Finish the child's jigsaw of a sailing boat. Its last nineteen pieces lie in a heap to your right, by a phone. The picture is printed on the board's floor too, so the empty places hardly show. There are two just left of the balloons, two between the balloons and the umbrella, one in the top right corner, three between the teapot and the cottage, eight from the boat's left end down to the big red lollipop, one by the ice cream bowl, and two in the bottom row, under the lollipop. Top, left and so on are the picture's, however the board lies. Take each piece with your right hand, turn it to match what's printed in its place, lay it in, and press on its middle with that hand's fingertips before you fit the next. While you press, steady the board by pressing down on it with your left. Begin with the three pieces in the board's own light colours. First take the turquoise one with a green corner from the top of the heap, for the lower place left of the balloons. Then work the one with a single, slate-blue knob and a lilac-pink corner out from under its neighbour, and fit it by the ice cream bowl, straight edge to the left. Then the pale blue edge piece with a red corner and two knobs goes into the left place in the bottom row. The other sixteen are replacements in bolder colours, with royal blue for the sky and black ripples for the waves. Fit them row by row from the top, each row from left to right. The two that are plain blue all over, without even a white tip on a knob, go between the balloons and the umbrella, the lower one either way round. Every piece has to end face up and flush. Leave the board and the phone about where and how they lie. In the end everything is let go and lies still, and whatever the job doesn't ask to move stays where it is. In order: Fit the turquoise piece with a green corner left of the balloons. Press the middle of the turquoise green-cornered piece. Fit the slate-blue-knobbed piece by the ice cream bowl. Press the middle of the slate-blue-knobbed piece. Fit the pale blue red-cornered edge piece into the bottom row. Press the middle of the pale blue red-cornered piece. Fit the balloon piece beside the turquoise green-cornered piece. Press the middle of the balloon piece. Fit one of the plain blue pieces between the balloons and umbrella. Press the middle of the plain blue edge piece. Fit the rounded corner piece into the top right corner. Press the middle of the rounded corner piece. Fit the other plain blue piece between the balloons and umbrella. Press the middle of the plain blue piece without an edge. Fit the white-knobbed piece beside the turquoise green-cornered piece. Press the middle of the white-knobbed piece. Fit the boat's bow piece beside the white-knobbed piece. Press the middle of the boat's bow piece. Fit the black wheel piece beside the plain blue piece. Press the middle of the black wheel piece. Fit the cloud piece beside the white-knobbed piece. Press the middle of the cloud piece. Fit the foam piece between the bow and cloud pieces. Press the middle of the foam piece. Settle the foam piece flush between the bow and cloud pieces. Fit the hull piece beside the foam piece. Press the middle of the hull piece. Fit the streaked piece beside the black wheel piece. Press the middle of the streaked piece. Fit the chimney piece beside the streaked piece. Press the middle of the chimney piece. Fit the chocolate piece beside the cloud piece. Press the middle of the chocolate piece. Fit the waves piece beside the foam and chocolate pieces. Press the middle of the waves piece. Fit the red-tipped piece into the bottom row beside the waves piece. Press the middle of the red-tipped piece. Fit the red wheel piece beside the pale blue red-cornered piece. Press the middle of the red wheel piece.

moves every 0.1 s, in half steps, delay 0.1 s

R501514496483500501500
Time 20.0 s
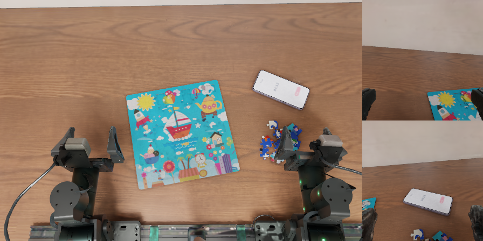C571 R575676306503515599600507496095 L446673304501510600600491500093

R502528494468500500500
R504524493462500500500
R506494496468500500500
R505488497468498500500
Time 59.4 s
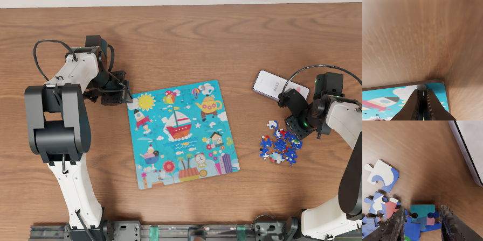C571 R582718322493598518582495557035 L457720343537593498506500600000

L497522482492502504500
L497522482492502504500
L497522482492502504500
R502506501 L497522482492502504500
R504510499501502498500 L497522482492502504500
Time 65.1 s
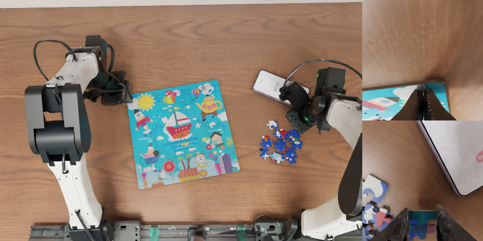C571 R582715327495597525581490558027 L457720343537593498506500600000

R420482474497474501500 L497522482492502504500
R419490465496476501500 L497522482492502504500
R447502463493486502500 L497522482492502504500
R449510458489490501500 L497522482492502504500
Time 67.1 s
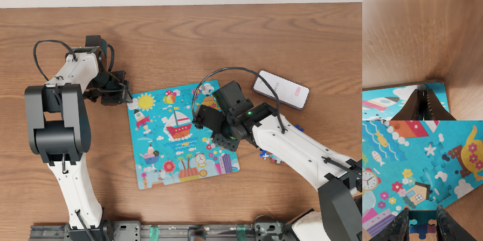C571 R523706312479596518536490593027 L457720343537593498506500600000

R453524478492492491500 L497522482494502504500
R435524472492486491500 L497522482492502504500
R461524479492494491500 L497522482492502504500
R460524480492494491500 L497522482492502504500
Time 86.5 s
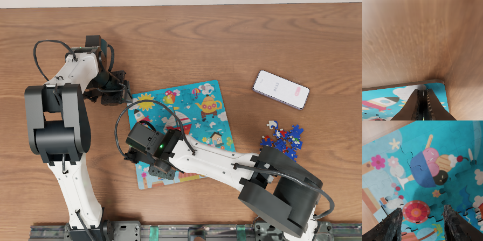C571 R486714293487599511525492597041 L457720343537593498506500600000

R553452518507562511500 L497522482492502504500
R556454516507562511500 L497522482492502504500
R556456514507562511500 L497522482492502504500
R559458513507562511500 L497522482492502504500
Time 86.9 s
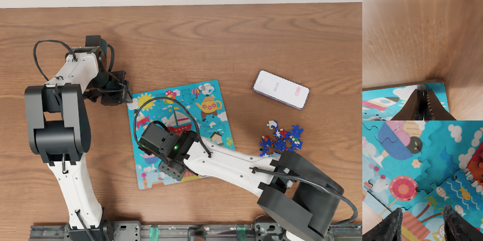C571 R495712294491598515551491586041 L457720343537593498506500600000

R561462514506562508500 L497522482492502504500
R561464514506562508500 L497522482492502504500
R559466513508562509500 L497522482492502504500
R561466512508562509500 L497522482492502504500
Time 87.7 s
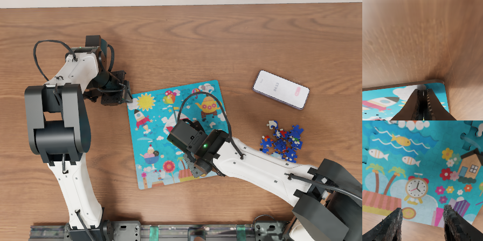C571 R516710295501598518589491545041 L457720343537593498506500600000

R563474513508560507500 L497522482492502504500
R561476512508560507500 L497522482492502504500
R561476512510560508500 L497522482492502504500
R562478510510560508500 L497522482492502504500
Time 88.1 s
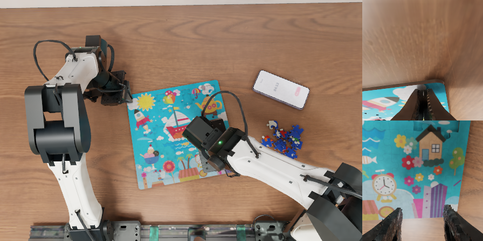C571 R526710295507598517598490517041 L457720343537593498506500600000

R564480511510560508500 L497522482492502504500
R564482511511560506500 L497522482492502504500
R564484511509558505500 L497522482492502504500
R562484510509558505500 L497522482492502504500
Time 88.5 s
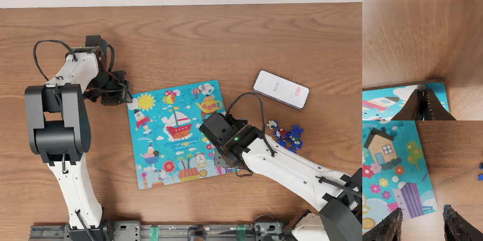C571 R537710295511598515599491489041 L457720343537593498506500600000

R562486510511558506500 L497522482492502504500
R563486508511558504500 L497522482492502504500
R565488509511558504500 L497522482492502504500
R565490509511556504500 L497522482492502504500
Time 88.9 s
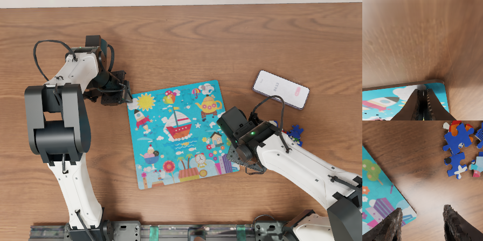C571 R547711296514598511592491461041 L457720343537593498506500600000

R563494508511556504500 L497522482492502504500
R562494510512556502500 L497522482492502504500
R560498509510556501500 L497522482492502504500
R556500510512552502500 L497522482492502504500
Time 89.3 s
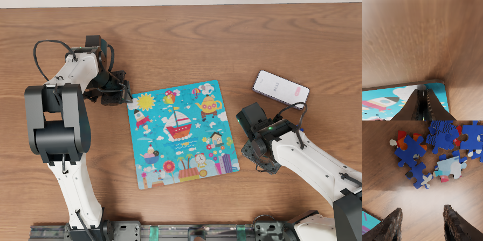C571 R558713295517598506577490437041 L457720343537593498506500600000

R540496511512540502500 L497522482492502504500
R532498511510536501500 L497522482492502504500
R528500511511534499500 L497522482492502504500
R528504509511534499500 L497522482492502504500
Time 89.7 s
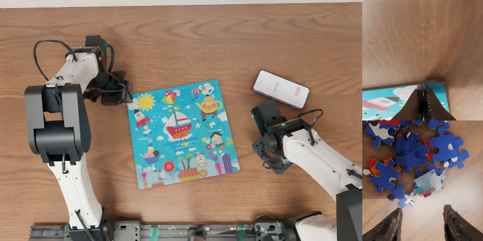C571 R564714295518598504562492422041 L457720343537593498506500600000

R523504506507528498500 L497522482492502504500
R520502504507532498500 L497522482492502504500
R519504506507540498500 L497522482492502504500
R516502509509538499500 L497522482492502504500
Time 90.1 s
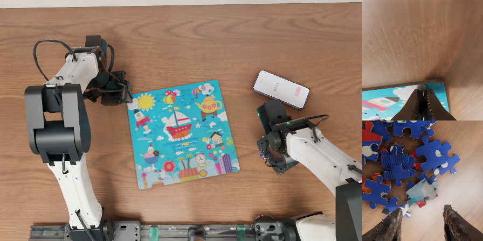C571 R567716295518598501550492414041 L457720343537593498506500600000

R511502510509526499500 L497522482492502504500
R507502511509516499500 L497522482492502504500
R506502508509510499500 L497522482492502504500
R505504504507508498500 L497522482492502504500
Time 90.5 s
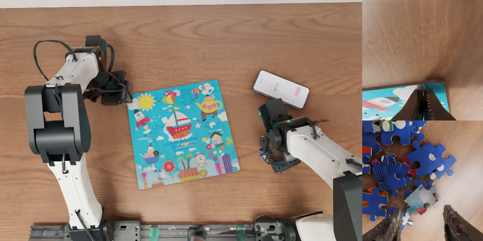C571 R568718296518598501540493409041 L457720343537593498506500600000

R507500504507506498500 L497522482492502504500
R506496506505506497500 L497522482492502504500
R506494506505506497500 L497522482492502504500
R506492508507506498500 L497522482492502504500
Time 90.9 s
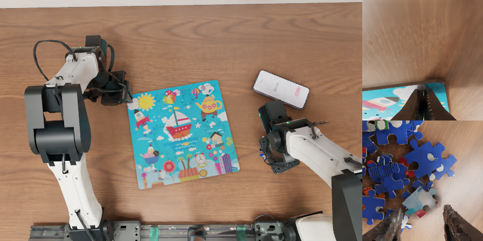C571 R568719295518598500540493408041 L457720343537593498506500600000

R506492508507504498500 L497522482492502504500
R506492508507504498500 L497522482492502504500
R504492508507504498500 L497522482492502504500
R504492508506504500500 L497522482492502504500
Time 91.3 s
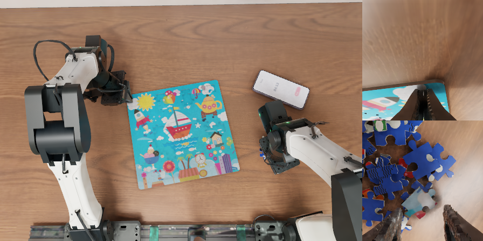C571 R568719295519598500539493408041 L457720343537593498506500600000

R502492507 L497522482492502504500
R501494504 L497522482492502504500
R499496502 L497522482492502504500
L497522482492502504500
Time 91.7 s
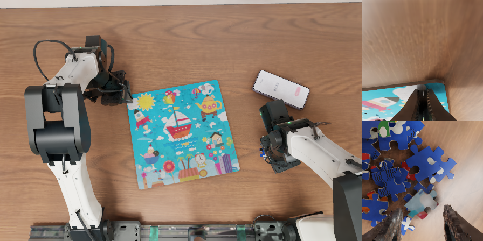C571 R569718296519598502537495407041 L457720343537593498506500600000

L497522482492502504500
L497522482492502504500
L497522482492502504500
R502504501 L497522482492502504500
R506510502 L497522482492502504500
R508512503 L497522482492502504500
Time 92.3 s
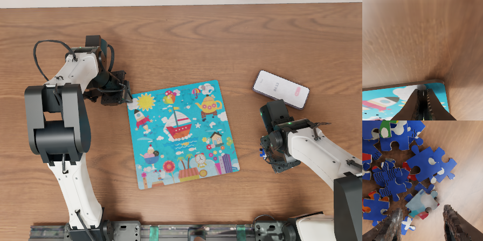C571 R569718297519598503537496407041 L457720343537593498506500600000

R507516498 L497522482492502504500
R504520495 L497522482492502504500
R503518492494496498500 L497522482492502504500
R501514490492496497500 L497522482492502504500
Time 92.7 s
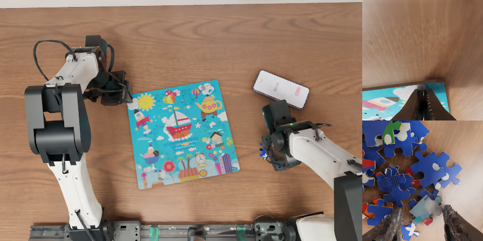C571 R569719298518598506535499406041 L457720343537593498506500600000

R501512492492496497500 L497522482492502504500
R500510494492496497500 L497522482492502504500
R501510492492496497500 L497522482492502504500
R500510494494496498500 L497522482492502504500
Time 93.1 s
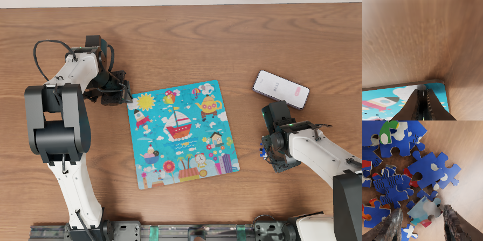C571 R570720297519598505535498407041 L457720343537593498506500600000

R499506496 L497522482492502504500
R499504497 L497522482492502504500
L497522482492502504500
L497522482492502504500
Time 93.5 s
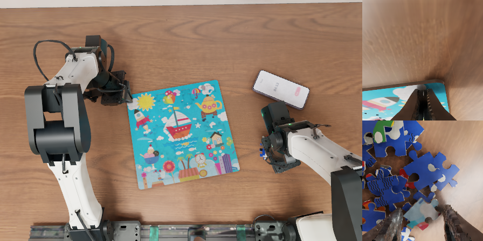C571 R570721297519598503536496407041 L457720343537593498506500600000

L497522482492502504500
L497522482492502504500
L497522482492502504500
R500500500500500500491 L497522482492502504500
R500500500500500500491 L497522482492502504500
R499500502500500500495 L497522482492502504500
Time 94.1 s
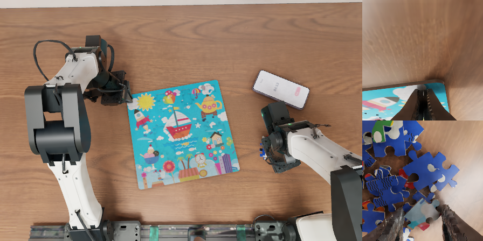C571 R570721296519598503536495407037 L457720343537593498506500600000

L497522482492502504500
L497522482492502504500
L497522482492502504500
R497490508506500502506 L497522482492502504500
R497482514509500503500 L497522482492502504500
R495468522518500504500 L497522482492502504500
R492454529523500506500 L497522482492502504500
R494460525522500505500 L497522482492502504500
